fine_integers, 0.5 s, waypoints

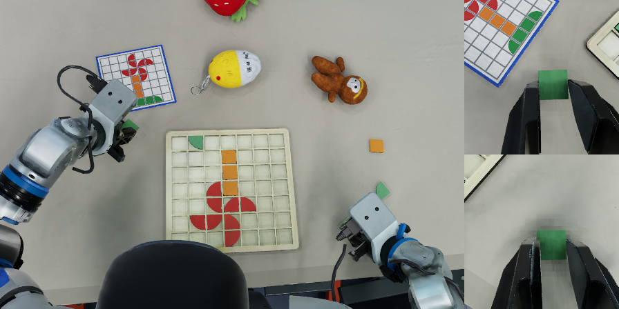R 158 -281 28, 54 24 -81, 53 -84 12, 24. L 360 80 47, 42 -40 -81, -71 -70 -2, 24. Camera 1 1 850, 34 -11 -93, -11 -99 7
15844,-28077,2838,-27907,-8730,-9554,2385,36029,8014,4652,25802,-10840,8401,2377

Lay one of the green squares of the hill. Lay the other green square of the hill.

16277,-27859,3405,-27712,-8877,-9839,1999,34044,-5221,3509,18562,-18965,6313,1946
